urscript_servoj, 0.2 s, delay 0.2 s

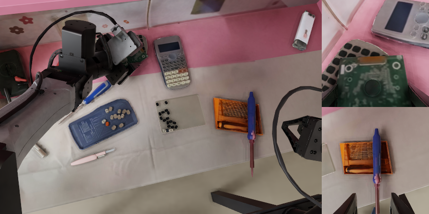R joints 16 53 54 -63 9 35, 215 -278 172, 47 -3 -88, -33 -93 -15, 34. L joints -24 134 88 5 27 32, 503 5 23, 43 -69 -59, -89 -44 -14, 66. Camera 203 42 582, 24 -16 -96, -21 -97 10
servoj([0.2717, 0.9321, 0.9348, -1.1045, 0.1500, 0.6075]) # right
rq_move(165) # right
servoj([-0.4148, 2.3358, 1.5299, 0.0844, 0.4720, 0.5503]) # left
rq_move(84) # left

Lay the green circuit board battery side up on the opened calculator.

rq_move(163) # right
servoj([-0.4063, 2.2937, 1.5778, 0.0202, 0.4915, 0.5706]) # left
rq_move(190) # left
